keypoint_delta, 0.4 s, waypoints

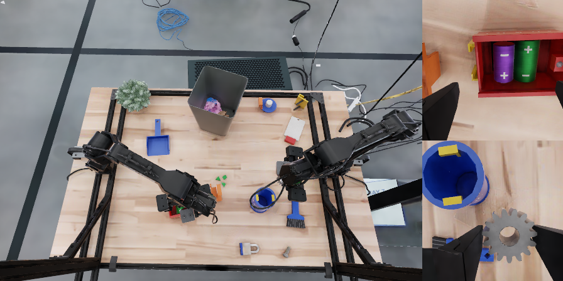R 259 868 231, -26 97 1, 7 1 100, 42. L -87 925 165, -1 100 4, -97 0 -23, 79. Camera 1031, 0 92 40, 100 0 0

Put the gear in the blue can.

R442507454507499524488498439 L500500500495500499504500501
